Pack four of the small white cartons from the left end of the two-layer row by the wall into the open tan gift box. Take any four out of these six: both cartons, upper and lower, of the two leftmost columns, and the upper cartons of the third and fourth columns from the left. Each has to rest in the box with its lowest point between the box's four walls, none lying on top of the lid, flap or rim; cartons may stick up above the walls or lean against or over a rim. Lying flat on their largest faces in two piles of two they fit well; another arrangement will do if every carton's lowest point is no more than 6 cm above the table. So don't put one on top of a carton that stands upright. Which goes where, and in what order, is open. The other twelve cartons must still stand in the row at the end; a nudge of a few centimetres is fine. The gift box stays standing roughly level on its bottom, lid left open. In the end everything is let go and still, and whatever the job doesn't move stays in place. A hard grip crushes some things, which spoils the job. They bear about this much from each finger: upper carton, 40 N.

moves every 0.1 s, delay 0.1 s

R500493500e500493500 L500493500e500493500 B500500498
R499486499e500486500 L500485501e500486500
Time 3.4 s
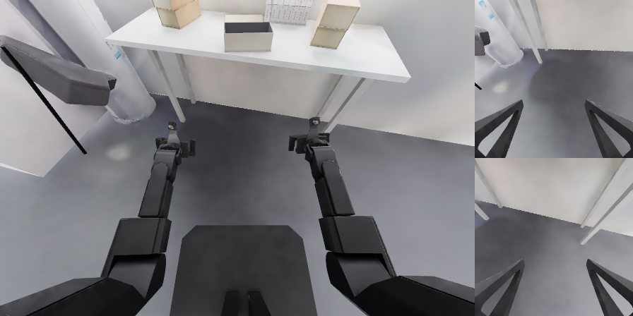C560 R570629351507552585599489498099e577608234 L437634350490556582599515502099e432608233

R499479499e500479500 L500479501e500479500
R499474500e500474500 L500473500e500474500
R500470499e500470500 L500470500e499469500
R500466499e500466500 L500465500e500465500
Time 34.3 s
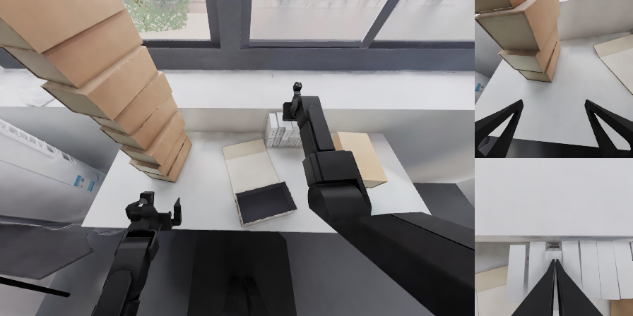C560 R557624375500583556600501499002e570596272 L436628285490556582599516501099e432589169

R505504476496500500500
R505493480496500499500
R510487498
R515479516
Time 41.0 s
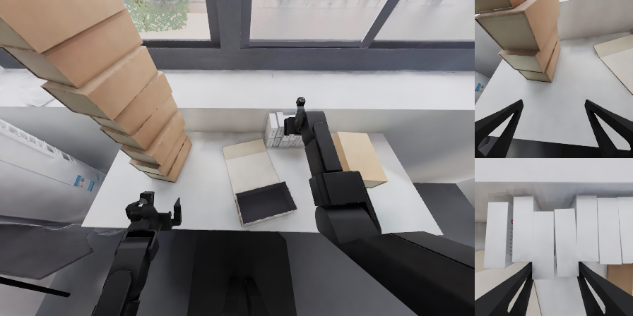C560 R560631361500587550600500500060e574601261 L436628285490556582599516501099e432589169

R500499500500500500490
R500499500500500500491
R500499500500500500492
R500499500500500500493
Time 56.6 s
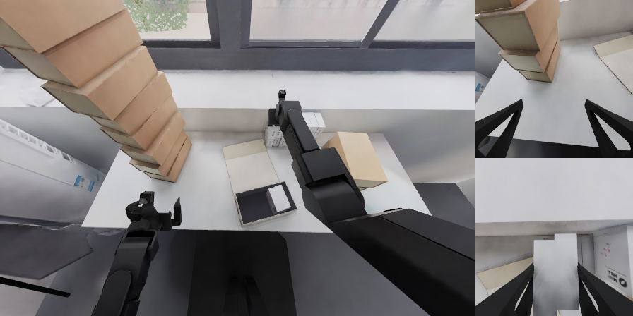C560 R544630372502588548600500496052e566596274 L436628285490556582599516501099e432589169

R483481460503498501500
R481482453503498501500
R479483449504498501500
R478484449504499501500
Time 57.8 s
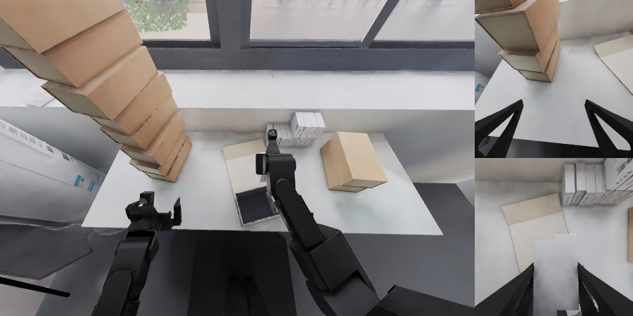C560 R527625314504587549600497498052e564611229 L436628285490556582599516501099e432589169

R476493448502499504500
R477495449501499503500
R480499457500499503500
R483500466501500504500
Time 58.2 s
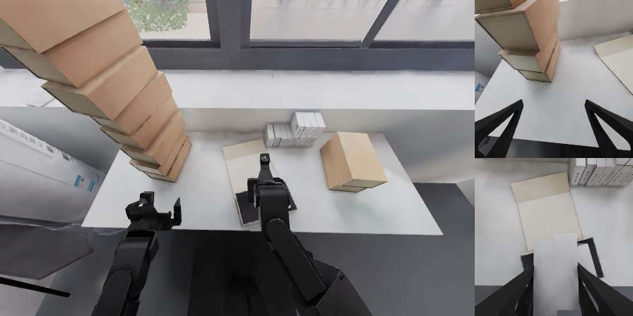C560 R519626293503587549600497501052e560610211 L436628285490556582599516501099e432589169

R490501479501501503500e492494475
R492502487
R494499496
R495498497
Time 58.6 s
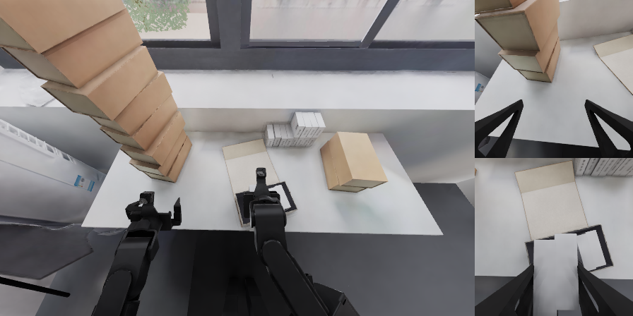C560 R517629286501586550600498501052e559609203 L436628285490556582599516501099e432589169

R495497498
R495497498
R495497498
R495497498
R497498498
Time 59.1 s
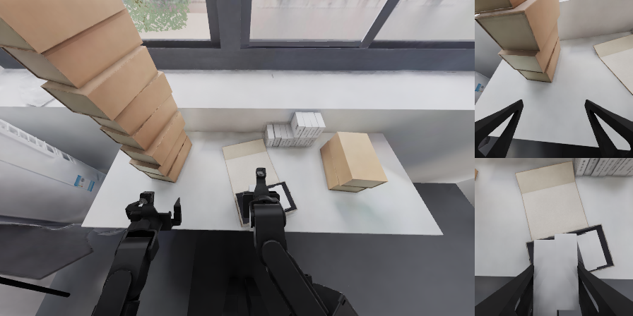C560 R516628286501586550600499500052e559608202 L436628285490556582599516501099e432589169

R499499498
R499498499
R499498500
R499498500
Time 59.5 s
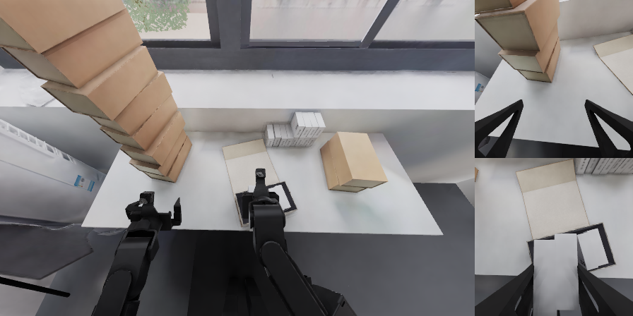C560 R516629285501587550600499500052e558608202 L436628285490556582599516501099e432589169

R500498500
hold
R500498500
hold
R500498500
R500498501
R500498501
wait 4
R500502499
R500506497
R500514497
R500522496
R503531496498500497500
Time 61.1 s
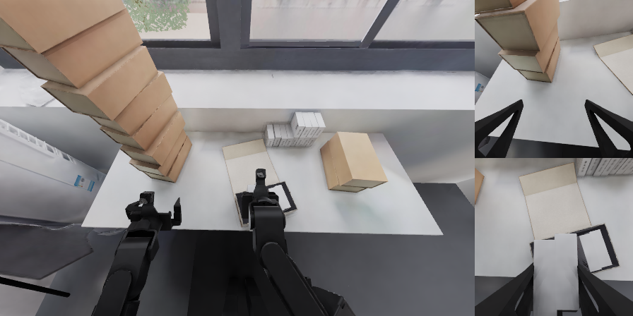C560 R514629286498585552600502499052e558608201 L436628285490556582599516501099e432589169

R504537495497500497500
R505529493496499497500e514500505
R508529492495499495500e516500507
R509535494496498494500
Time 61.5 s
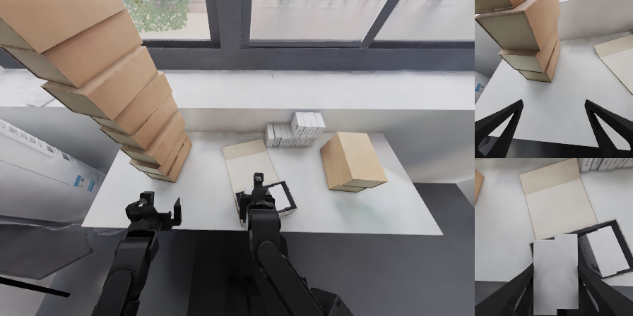C560 R513634286497584554600505498052e559608201 L436628285490556582599516501099e432589169

R508538494495498494500
R510538492493498494500
R511528496496499495500
R509515502499500496500
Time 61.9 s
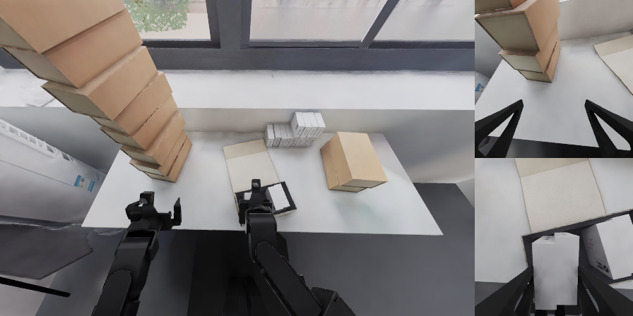C560 R513644284497586551600503500052e561608201 L436628285490556582599516501099e432589169

R508515501499500497500
R508516502499500497500e509501509
R508515502499500497500e510501510
R507513504500499496500
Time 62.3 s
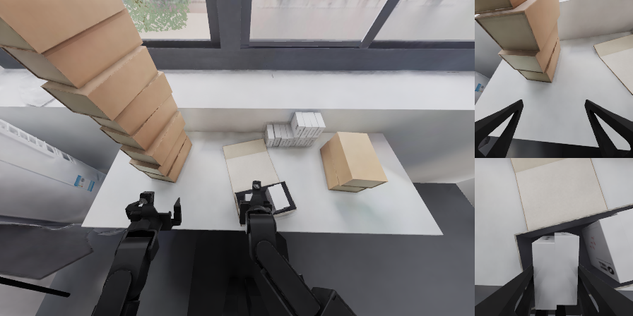C560 R513647283498587550600503499052e562608202 L436628285490556582599516501099e432589169

R506510504500499497500
R506510503500499497500
R507509503499499496500
R507509502499499496500
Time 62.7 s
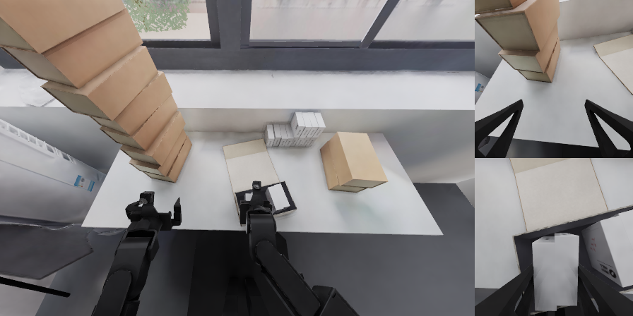C560 R514648284498586551600503499052e563608203 L436628285490556582599516501099e432589169

R507509502499499496500
R507509502499499496500
R507508501499499497500
R507508501499499497500
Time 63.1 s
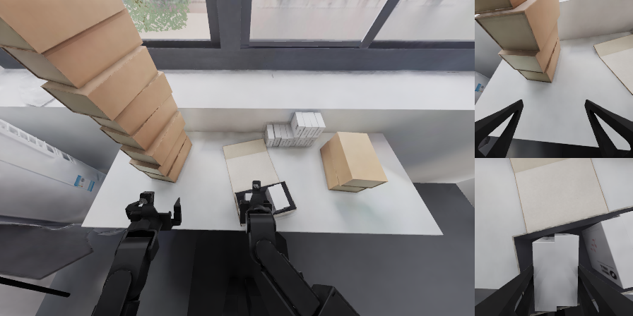C560 R513648284498586551600503499052e563608203 L436628285490556582599516501099e432589169

R507508501499500497500
R507508501499500497522
R507508500499499497522
R505504500500499498514
R501499502
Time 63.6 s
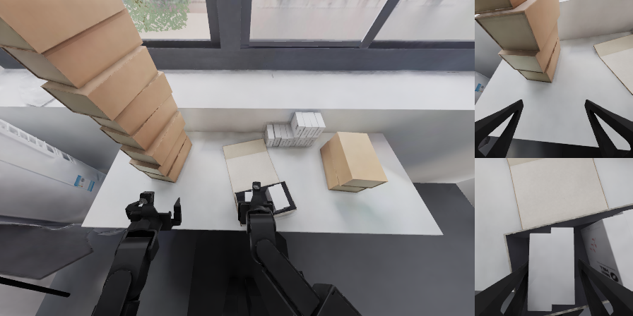C560 R515650284500587550600500500073e564608204 L436628285490556582599516501099e432589169

R499498502
R499498501
R499498501
R499497503
R499495505
R499490508
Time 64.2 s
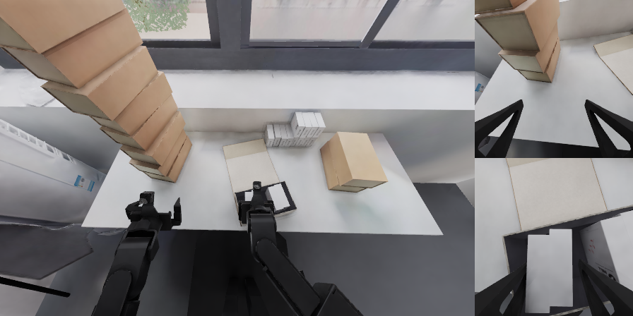C560 R515650285500587550600500500073e564609204 L436628285490556582599516501099e432589169

R500485510
R499477512
R499470513
R498461507503501502500
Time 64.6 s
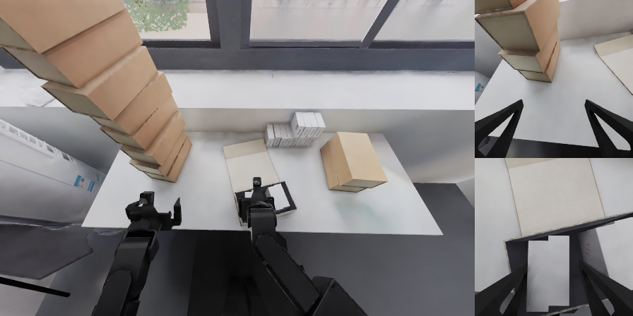C560 R516647287501588548600498501073e564609207 L436628285490556582599516501099e432589169

R499456500503501502500
R498457488503500503500e501498491
R500462478503500503500
R501475474501500503500
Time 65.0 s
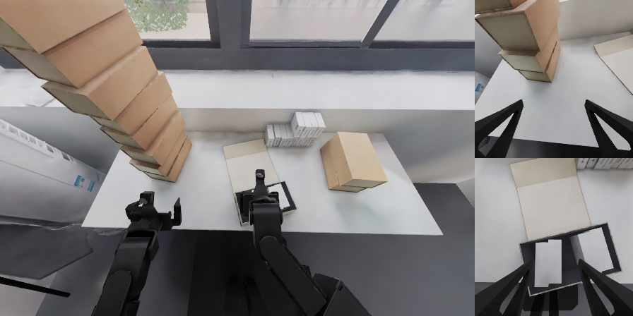C560 R517633287502587550600498500073e564609207 L436628285490556582599516501099e432589169

R504487475
R504492486
R502494491e500496487
R502496494e499497490
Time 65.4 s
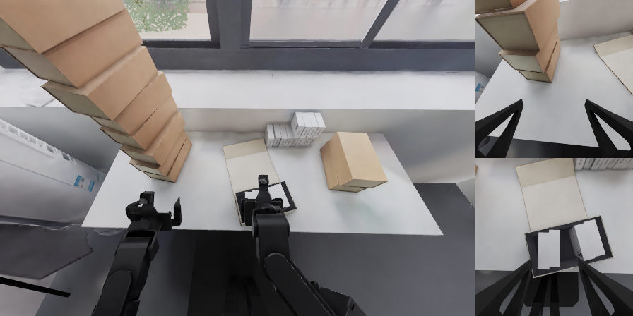C560 R517629281500587550600500500073e565608202 L436628285490556582599516501099e432589169

R502496494
R502496496
R502495496
R501497497
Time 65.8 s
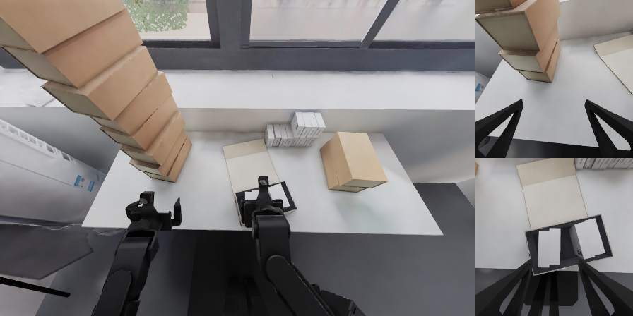C560 R517629280500587550600500501073e565608201 L436628285490556582599516501099e432589169

R501498498
hold
hold
hold
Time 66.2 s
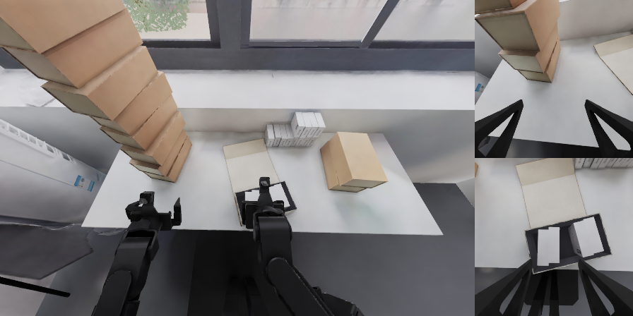C560 R518628279500587550600500500073e565607200 L436628285490556582599516501099e432589169

hold
hold
hold
hold
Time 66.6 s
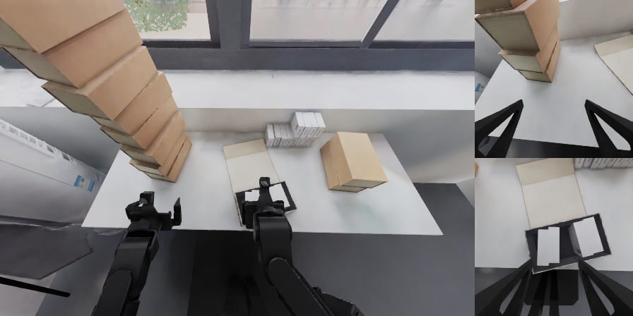C560 R518628279500587550600500500073e565607200 L436628285490556582599516501099e432589169

hold
hold
hold
hold
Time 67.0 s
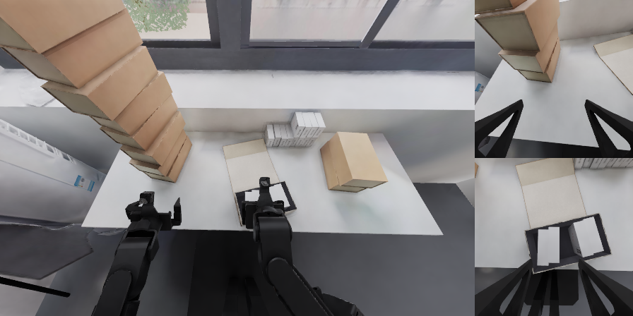C560 R518628279500587550600500500073e565607200 L436628285490556582599516501099e432589169

hold
hold
hold
